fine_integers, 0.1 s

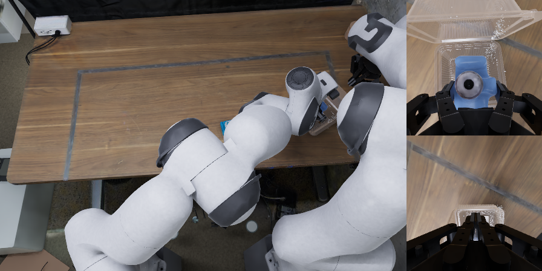R 519 -510 175, 8 16 -98, -90 -42 -14, 1. L 460 -384 96, 16 -41 -90, -91 -41 3, 56. Camera -40 21 1085, 40 -1 -91, -7 -100 -2
51929,-50967,17515,-25080,15824,245,129,46017,-38387,9569,23803,-15202,5274,5616

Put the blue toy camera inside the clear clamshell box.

51915,-50957,17534,-25084,15804,246,23,46645,-39567,9004,23950,-15262,5446,1583
